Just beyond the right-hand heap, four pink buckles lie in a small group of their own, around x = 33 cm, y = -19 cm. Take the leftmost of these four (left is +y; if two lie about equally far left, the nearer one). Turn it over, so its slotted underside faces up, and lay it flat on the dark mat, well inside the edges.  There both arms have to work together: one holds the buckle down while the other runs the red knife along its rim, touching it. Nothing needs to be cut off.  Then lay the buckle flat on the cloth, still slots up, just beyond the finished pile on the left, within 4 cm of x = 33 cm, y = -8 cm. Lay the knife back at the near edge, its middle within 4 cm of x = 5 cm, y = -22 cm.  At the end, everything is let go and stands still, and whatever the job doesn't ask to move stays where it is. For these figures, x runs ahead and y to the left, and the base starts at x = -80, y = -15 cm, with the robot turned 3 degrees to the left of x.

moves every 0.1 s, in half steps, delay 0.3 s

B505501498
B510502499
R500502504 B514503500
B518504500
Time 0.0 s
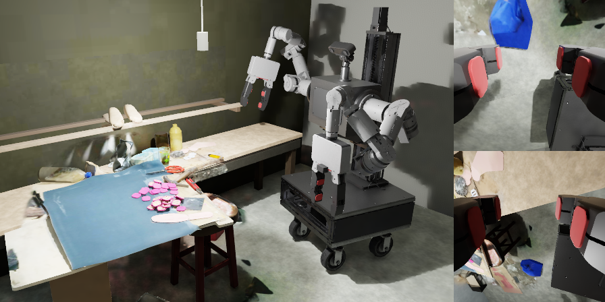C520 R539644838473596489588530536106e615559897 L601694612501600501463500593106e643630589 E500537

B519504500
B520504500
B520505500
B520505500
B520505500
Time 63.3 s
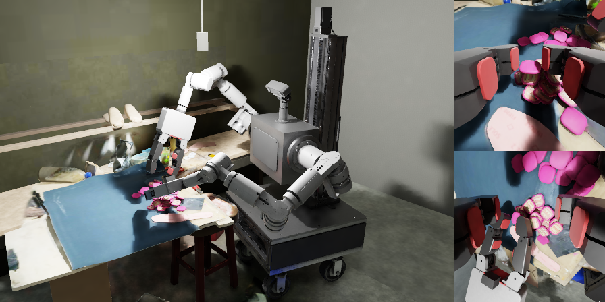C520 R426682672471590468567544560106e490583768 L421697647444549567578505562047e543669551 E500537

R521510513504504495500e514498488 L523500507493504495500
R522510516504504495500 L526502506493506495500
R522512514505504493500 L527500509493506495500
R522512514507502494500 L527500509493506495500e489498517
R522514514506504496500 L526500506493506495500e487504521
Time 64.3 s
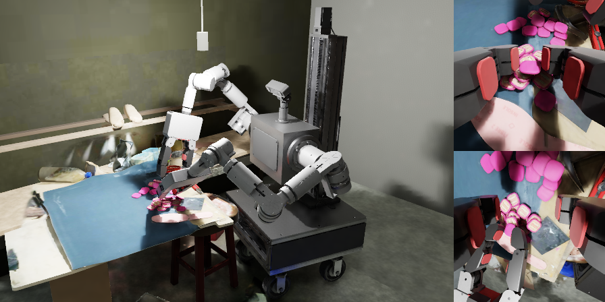C520 R437688679478595478575531559106e493582764 L435698651455562565584505553047e538665556 E500537

R522512514504504495500 L525502508493506495500
R522512514504504495500 L526502506492506494500
R522512516505504493500 L527500507493506497500
R519510512504504495500 L525500508494504498500e488506523
R519510512504504495500 L523502507493504495500e485508531
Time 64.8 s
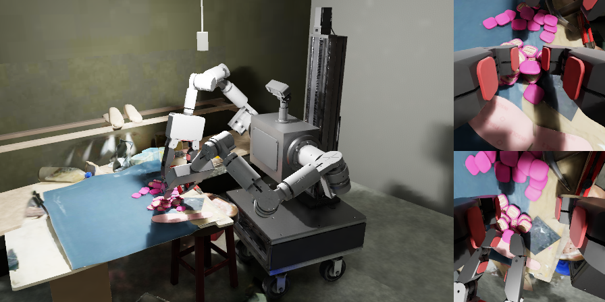C520 R442690683482597482578525557106e494582763 L441698653461568562587504549047e535662560 E500537

R522512514505504493500 L525506508492506494500
R524512516505504493500 L526502506493506495500
R522512514504504495500 L527500507493506495500
R522512514504504495500 L527502507493506495500e487498527
R522512514504502495500 L525502508493506497500e488504530
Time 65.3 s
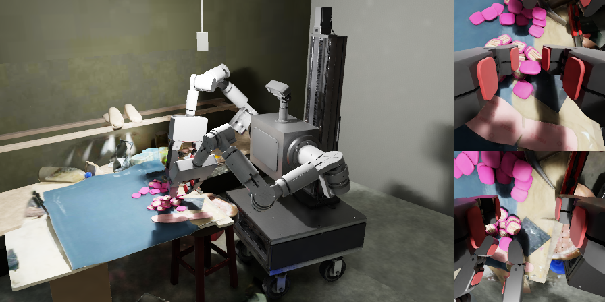C520 R448693687486598487581519555106e494583762 L448698654467573560589504545047e533660565 E500537

R519510512504502495500 L521502507494504498500
R510506506 L514500504
R510506508503502497500 L512502503497502497500
R513508510503502497500 L516502504495504496500e491496522
R514508508503502497500 L517500505494504498500e491498522
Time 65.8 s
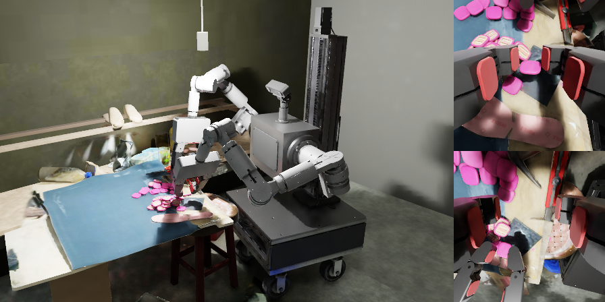C520 R453695690490599491583513554106e494583761 L454699656472577557591503541047e530658570 E500537

R512506507503502497500 L515500506496504498500
R511506509 L512502503
R510506506502502496500 L511500505496502498500
R509506504 L512500503e494494515
R507504505503502499500 L509500504496502498500
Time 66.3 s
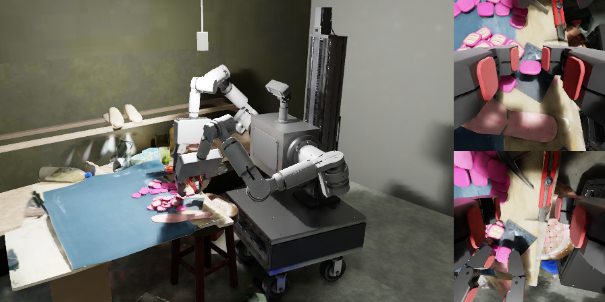C520 R456697692492599494584510553106e494583760 L458699657476580555592502538047e529657573 E500537

R507504505 L508504501
R507504505501502498500 L507502503499502497500
R505504504 L507500503
R506504502501502498500 L506500500498502499500
R506504502 L506502500
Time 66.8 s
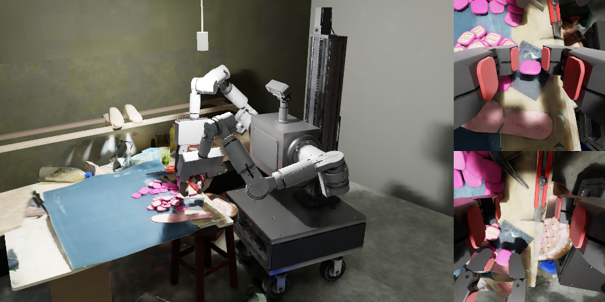C520 R458698693494600495585508552106e494584760 L460699658478582553593502537047e528656575 E500537

R504504502 L506500502
R503502503503500499500 L506502502498502499500
R503502503 L504500502e496500514
R506504502 L504500502
R506504502 L504502502499500497500
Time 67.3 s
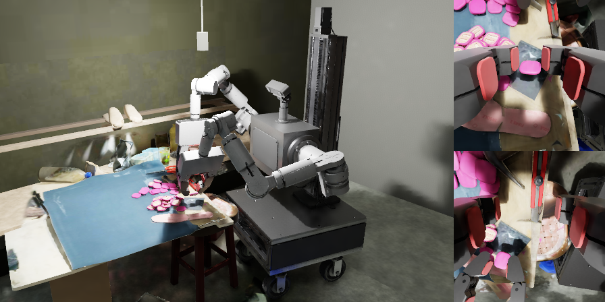C520 R459698694495600496586506551106e494584760 L461699658479582553593501536047e528655575 E500537

R503502503501502498500 L504502502
R503502503 L506500502
R504504502 L506500502498502499500
R504504502 L504500502
R504502502 L504500502
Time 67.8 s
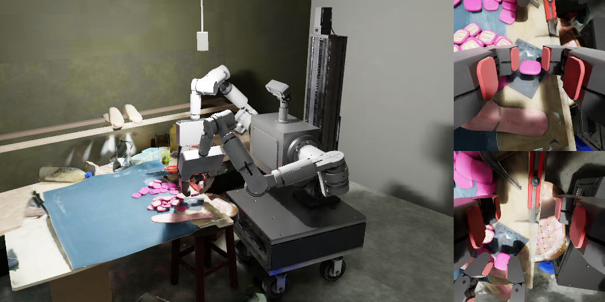C520 R460699694496600497586505550106e494584759 L463699658480583552594500535047e527654577 E500537

R503502503501500498500 L504502502
Re492506499 L502502501507464477500
L500500500517426455500
L500500500520412448500
L501502498520412446500
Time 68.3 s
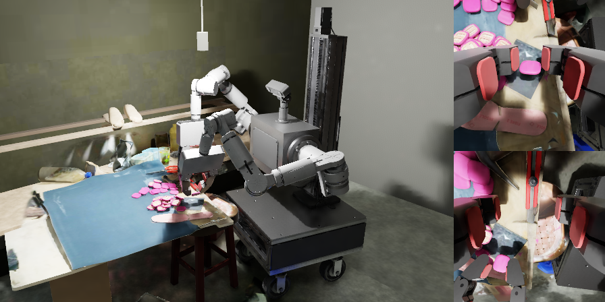C520 R461699695497600498586504550106e494584759 L463699659481584551592497539047e527654578 E500537

L502502501520414446500
L500500500518414447500
L500500500518414447500
L500502500520412448500
L499502502520412448500
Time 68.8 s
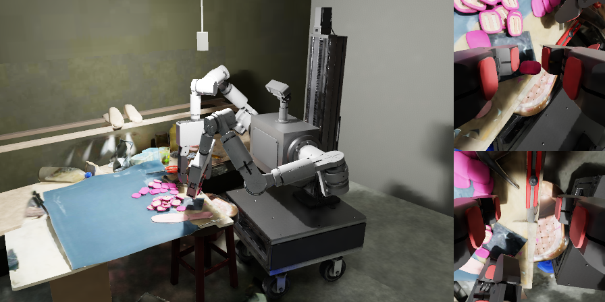C520 R461699695497600497586504550106e493584759 L464699659481584551526454585047e527655580 E500537

L500502500520414448500e500496496
L500500500520414448500e501494492
L500500500520412446500
L500500500520412446500
L498500499518412447500
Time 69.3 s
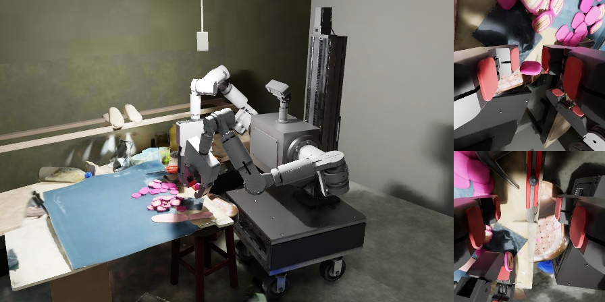C520 R461699695497600497586504550106e493584759 L464699659481583552436450558047e526656582 E500537

L499500502518414447500
L500502500520414448500e501502498
L500502500512450470500e502500490
L500500500503488493500
hold
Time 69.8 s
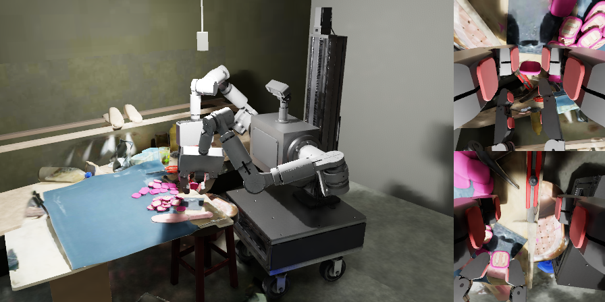C520 R461699695497600497586504550106e493584759 L463699659481584551402485488047e526656584 E500537

hold
hold
hold
L502504501
L502506501
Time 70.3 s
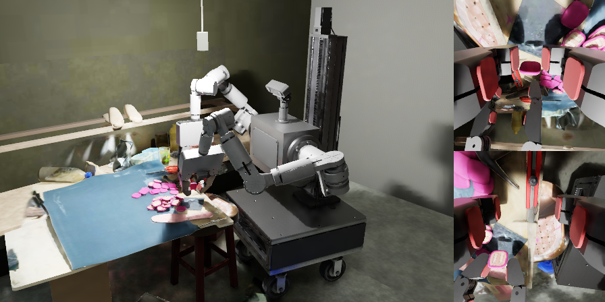C520 R461699695497600497586504550106e493584759 L463699659481584552406500466047e526656583 E500537

L500506500
L500506500
L500506500
L500506500
hold
L500504500
L500506500
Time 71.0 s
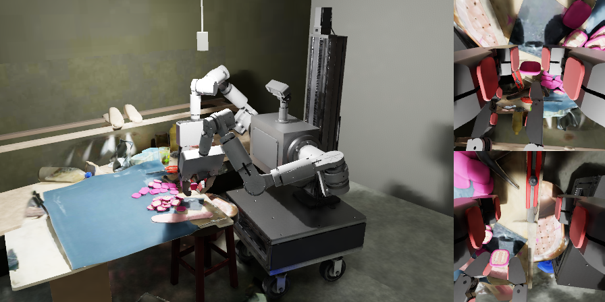C520 R461699695497600497586504550106e493584759 L464700659482584552406500467047e526657583 E500537

L500506500
L500506500
L500506500
L498506499
hold
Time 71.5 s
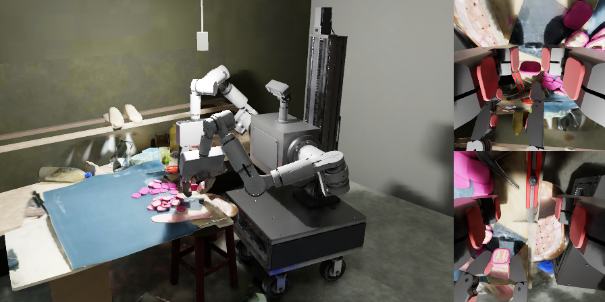C520 R461699695497600497586504550106e493584759 L464701659482584552406500467047e526658583 E500537

L500504500
L500506500
L500506500
L501506498
L500506500
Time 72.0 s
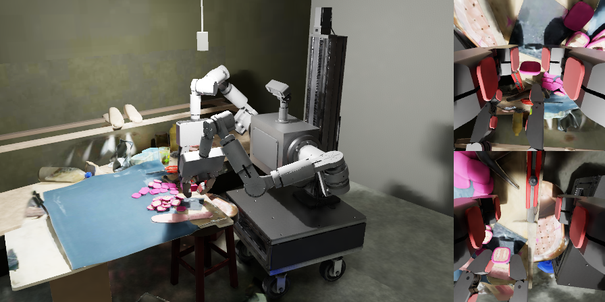C520 R461699695497600497586504550106e493584759 L464702659482584552406500467047e526659583 E500537

L500506500
hold
L500504500
L500506500
L500506500
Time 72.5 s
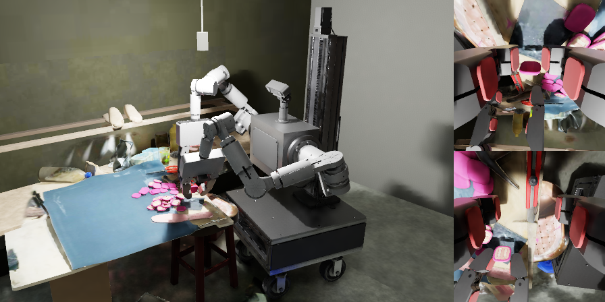C520 R461699695497600497586504550106e493584759 L464703659482584552406500467047e527660582 E500537

L500506500
L500506500
L501506498
hold
L500504500
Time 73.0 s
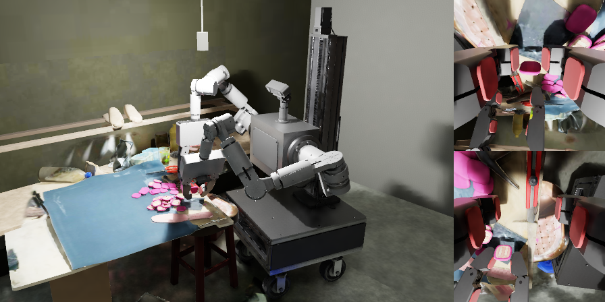C520 R461699695497600497586504550106e493584759 L464704659482584552406500467047e527661582 E500537

L500504500
L500506500
L498506499
L500506500
L500506500
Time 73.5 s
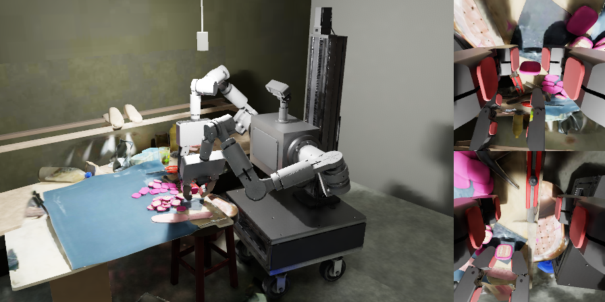C520 R461699695497600497586504550106e493584759 L464705659482584552406500467047e527662582 E500537

L500504500
L500504500
L500506500
L500506500
L498506499
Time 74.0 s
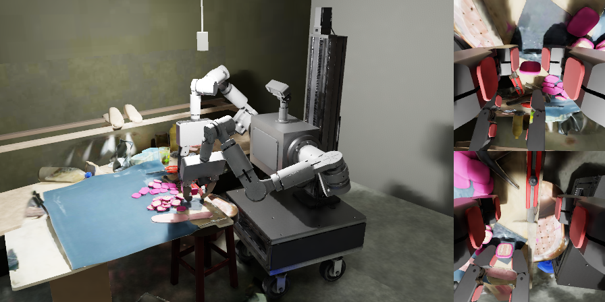C520 R461699695497600497586504550106e493584759 L464706660482584552406500467047e527663582 E500537

L500506500
L500506500
L501504498
L500504500
L500504500
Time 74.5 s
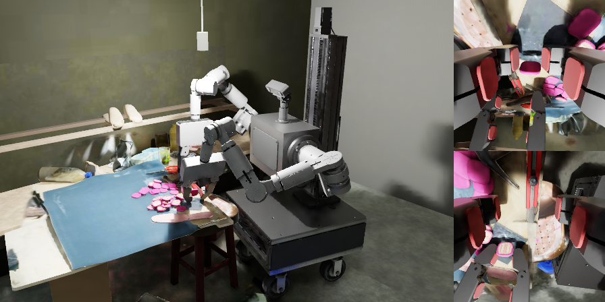C520 R461699695497600497586504550106e493584759 L464707660482584552406500467047e527664582 E500537

L498506499
L498506499
L500506500
L500506500
L500506500
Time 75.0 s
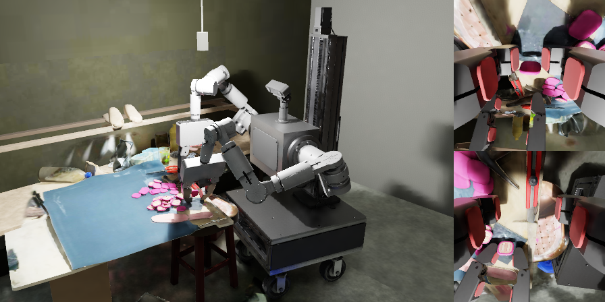C520 R461699695497600497586504550106e493584759 L464708660482583552406500467047e527665582 E500537

L500506500
L498506499
L500500500
L500500500
hold
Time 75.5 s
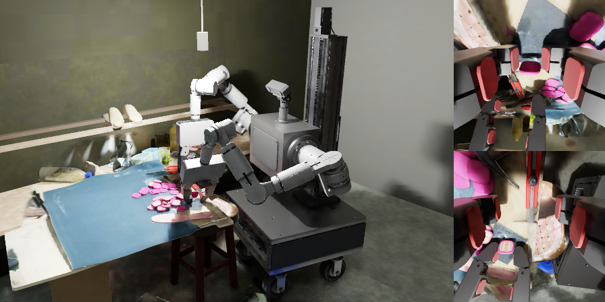C520 R461699695497600497586504550106e493584759 L464709660481583552406500467047e527666582 E500537

hold
L500500500500500500530
L500500500500500500530
L500494500500500500511
L498488499
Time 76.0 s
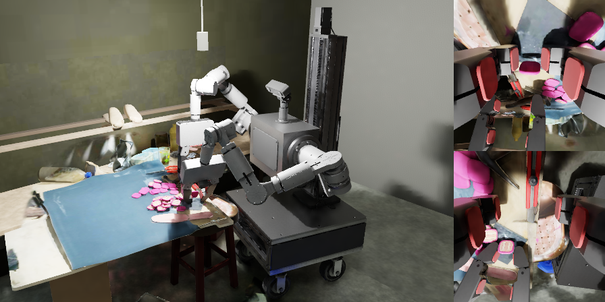C520 R461699695497600497586504550106e493584759 L464709660481583552406500466054e527666582 E500537

L500482500500500500511
L500478500500500500509
L500474500500500500522
L500470500500500500527
L502482501500500500506
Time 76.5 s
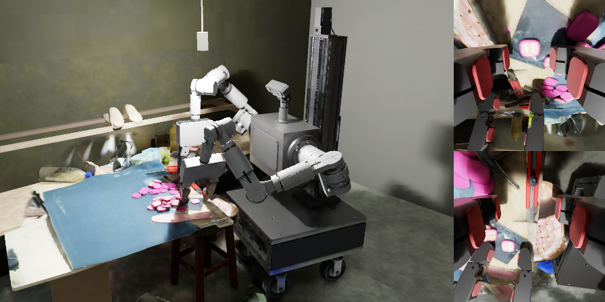C520 R461699695497600497586504550106e493584759 L464708659481584551406500466083e527664582 E500537

L502496501
hold
hold
hold
R496504509499502502460 L499502502509500504460
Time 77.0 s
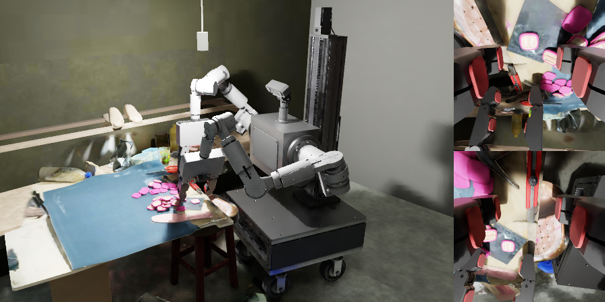C520 R461699695497600497586504550106e493584760 L464703659481584551406499466106e527661582 E500537

R492508520498502504460 L498504504517500507460
R488508523498502504494 L499508502519500506460
R488508523499502502479 L500508504519500506460
R490508520 L500508504517500505483
R492508518499502502500 L498506504516500504471
R493506517 L498506504514500504500
R492504514498500504508 L499504502513500505500
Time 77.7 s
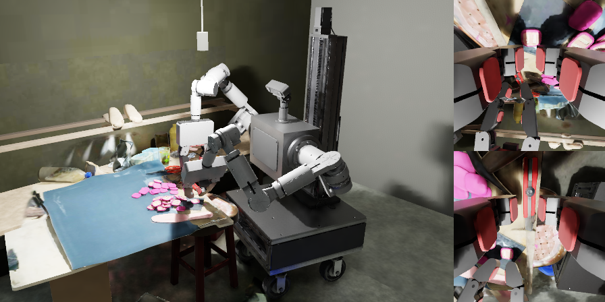C520 R460701701496600497587505549050e493582764 L464704660477575563406500466016e531673577 E500537

R493504512 L499504502513500505500
R495506513 L499504502512500503500
R495506511499502502511 L501504503510500502500
R496504509 L499504502507500503500
R494502508 L499504502507500503500
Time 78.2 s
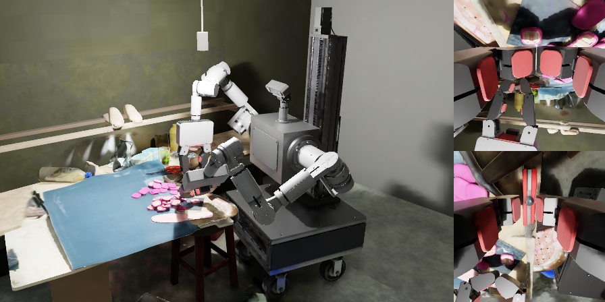C520 R458703705494600497587507548045e494581769 L464705661474565571406500466001e536684575 E500537

R495502507499500502507 L499502502506500502500e512514488
R497504507 L499502502506500502500e512512488
R497504507499500502507 L498500499506500502500
R498502506 L501502503506500500500
R498502504 L499502502
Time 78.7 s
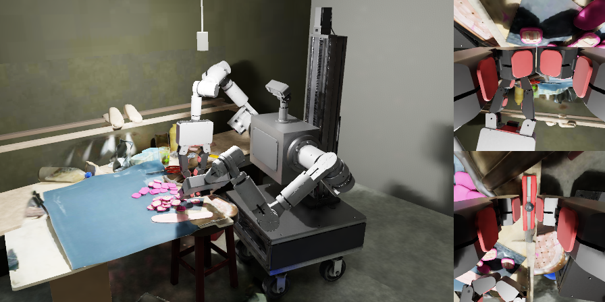C520 R457704707492600496588508548045e495580771 L463705661473559576406500466001e539689573 E500537

R496502505500502500509 L500502500504500502500
R498502506 L500502500506500502500
R498502504
R498502504499500502510 L499502502504500502500
R498504504
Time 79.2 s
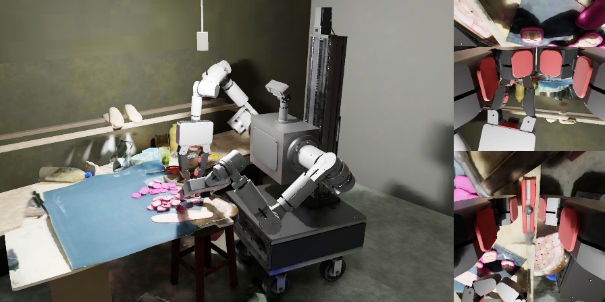C520 R456704708492600496588509547044e495579772 L464705662472556578406500466001e541692573 E500537

R496502505 L499502502504500502500
R496502505500500500505 L500502500506500502500
R498502504
R498502504500500500507 L499502502504500502500
R498502504 L499502502506500502500
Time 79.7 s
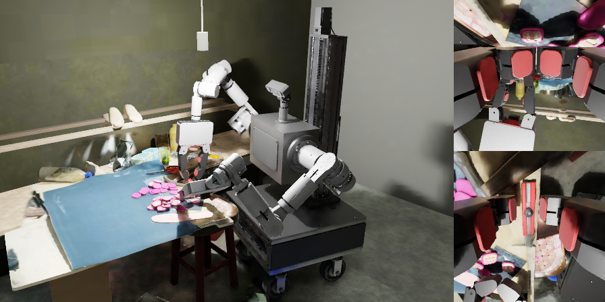C520 R456704710491600496588510547045e495579774 L464706662472554579406500467001e543694573 E500537

R498502504 L500504500506500502500
R499502502499500502510
hold
hold
R500500500500500500510
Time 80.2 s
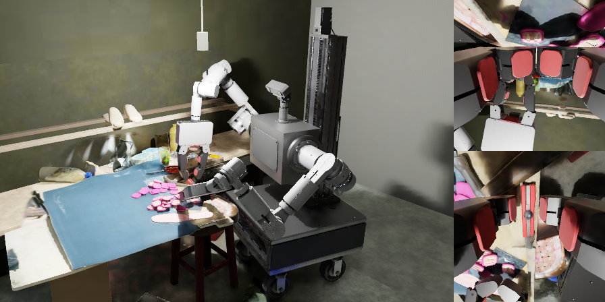C520 R455705711491599496588510546050e495579774 L464706662471551581406500467001e544697573 E500537

hold
hold
hold
hold
R499502502500500500507
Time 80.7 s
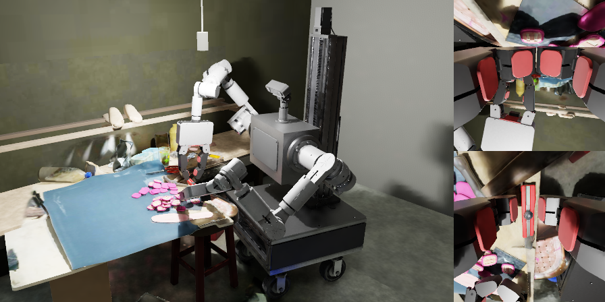C520 R455705711490599496588511547050e496579775 L464706662471550581406500467001e545697573 E500537

R500502500
hold
R500500500498500499510
hold
hold
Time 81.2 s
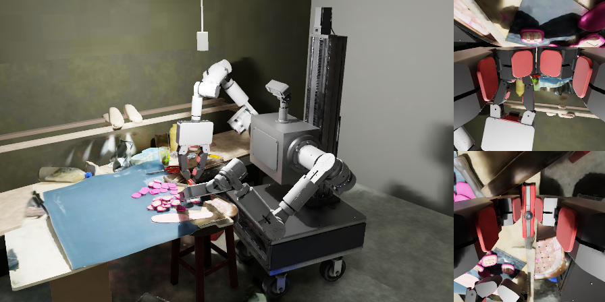C520 R455705711490599496588510547044e496579775 L464706662471550581406500467001e545697573 E500537

R500502500500500500510
hold
hold
hold
hold
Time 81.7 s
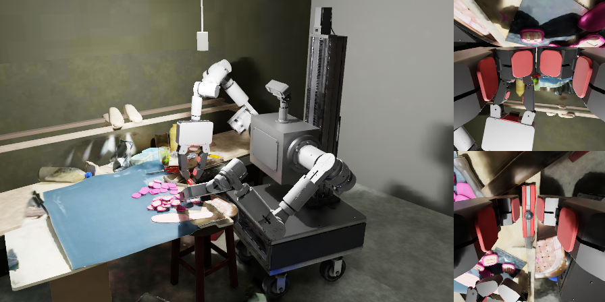C520 R455705711491599495588511546045e496579775 L464706662471550581406500467001e545697573 E500537

R500500500500500500507
hold
hold
R500502500500500500511
hold
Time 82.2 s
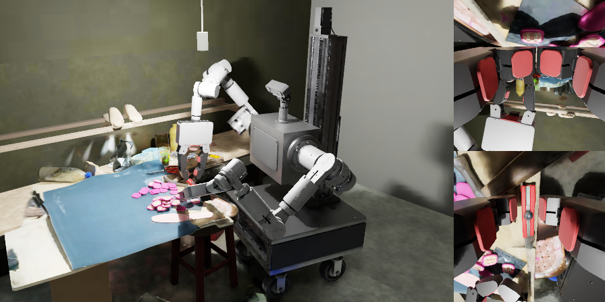C520 R455705711491599495588511546043e496579775 L464706662471550581406500467001e545697573 E500537

hold
R500500500500500500509
hold
R500502500500500500505
hold
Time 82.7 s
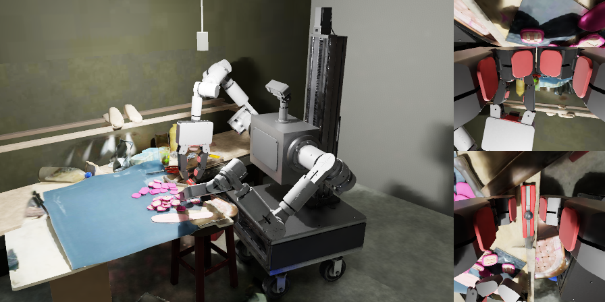C520 R455705711491599495588511546046e496579775 L464706662471550581406500467001e545697573 E500537

hold
R500500500500500500508
hold
hold
R500500500500500500511
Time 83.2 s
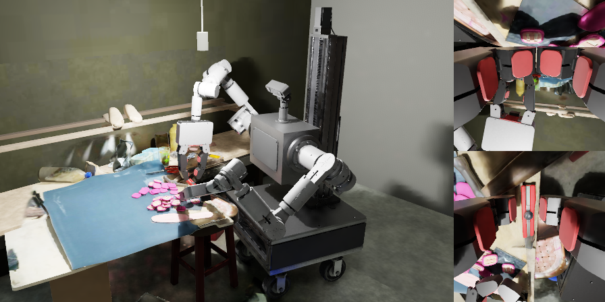C520 R455705711491599495588511546051e496579775 L464706662471550581406500467001e545697573 E500537

hold
hold
R500502500500500500509
hold
R500500500500500500505
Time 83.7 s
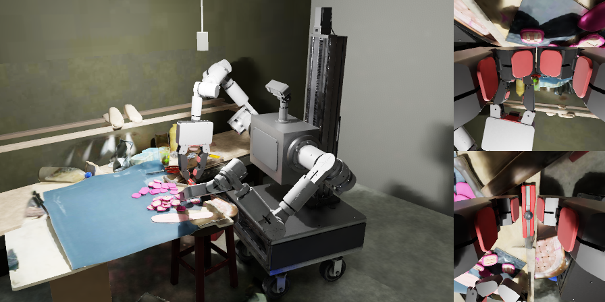C520 R455705711491599495588511546047e496579775 L464706662471550581406500467001e545697573 E500537

hold
hold
R500502500500500500508
hold
hold
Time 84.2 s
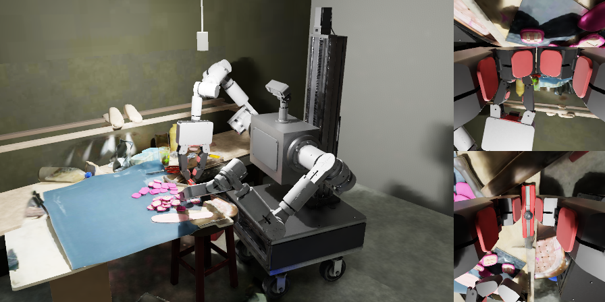C520 R455705711491599495588510546044e496579775 L464706662471550581406500467001e545697573 E500537

R498500499500500500512
hold
hold
R500502500500500500507
hold
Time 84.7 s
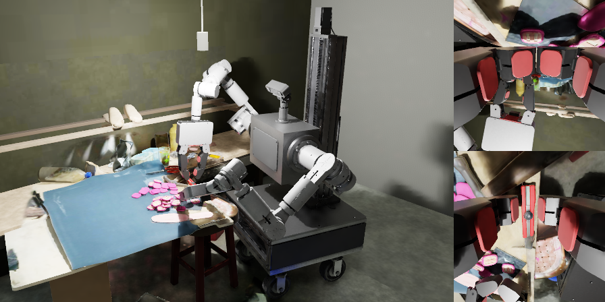C520 R455705711491599495588511546045e496579775 L464706662471550581406500467001e545697573 E500537

R500500500500500500506
hold
hold
R500502500500500500508
hold
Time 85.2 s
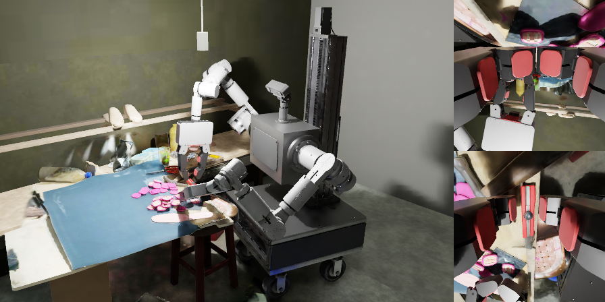C520 R455705711491599495588511546044e496579775 L464706662471550581406500467001e545697573 E500537

hold
R500500500500500500511
hold
hold
R500502500500500500506
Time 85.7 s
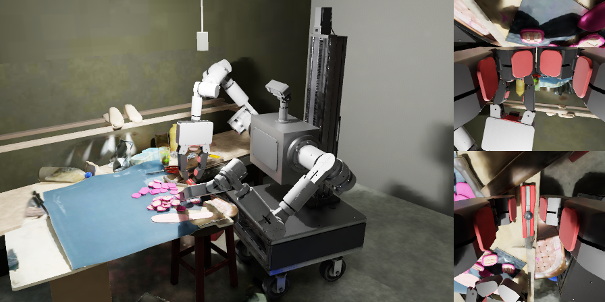C520 R455705711491599495588510546048e496579775 L464706662471550581406500467001e545697573 E500537

hold
R500500500500500500506
hold
hold
R499502502500500500509
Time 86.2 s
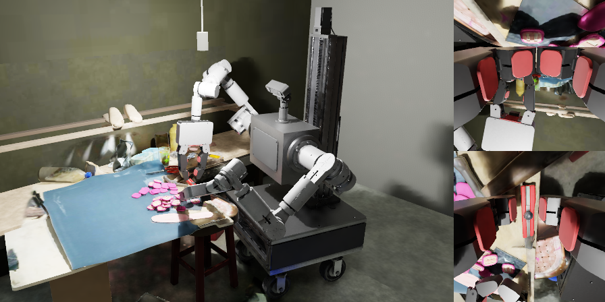C520 R455705711491599495588511546051e496579775 L464706662471550581406500467001e545697573 E500537

hold
R500502500
R499504497500500500514
R498506499
R500506500
